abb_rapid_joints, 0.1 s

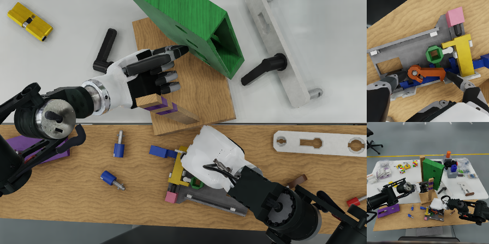R joints 40 -20 9 85 -127 11 1, 282 -37 31, -15 8 -99, 43 90 1, 58, tips -2 97 206, -4 174 214, -13 120 143, -34 125 144, -52 130 146. L joints -47 13 -27 -72 -12 32 22, 479 0 154, 49 -87 0, 35 20 -92, 0, tips 11 126 201, 12 147 205, 20 119 144, 41 125 145, 59 131 146. Camera 317 -162 859, 6 22 -97, 12 -97 -21
T_ROB_R: MoveAbsJ [40.4,-20.0,8.9,84.8,-127.3,10.8,0.9], vmax, fine, tool0;
T_ROB_R: g_MoveTo 57.6;
T_ROB_R: Set_thumb [-2.4,96.8,205.5];
T_ROB_R: Set_index [-4.1,174.1,213.9];
T_ROB_R: Set_middle [-12.8,120.2,143.4];
T_ROB_R: Set_ring [-33.8,124.5,144.4];
T_ROB_R: Set_little [-51.9,130.4,146.2];
T_ROB_L: MoveAbsJ [-46.6,12.7,-27.2,-71.7,-12.1,32.1,22.2], vmax, fine, tool0;
T_ROB_L: g_MoveTo 0.0;
T_ROB_L: Set_thumb [10.6,125.8,201.4];
T_ROB_L: Set_index [11.8,147.3,204.6];
T_ROB_L: Set_middle [20.2,119.3,143.9];
T_ROB_L: Set_ring [40.6,125.4,144.9];
T_ROB_L: Set_little [58.5,130.7,145.6];

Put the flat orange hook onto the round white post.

T_ROB_R: MoveAbsJ [40.4,-20.0,8.8,84.9,-127.3,10.9,0.9], vmax, fine, tool0;
T_ROB_R: g_MoveTo 66.6;
T_ROB_R: Set_index [-4.1,174.4,213.9];
T_ROB_L: Set_index [11.8,147.2,204.6];
T_ROB_L: Set_middle [20.2,119.3,143.8];
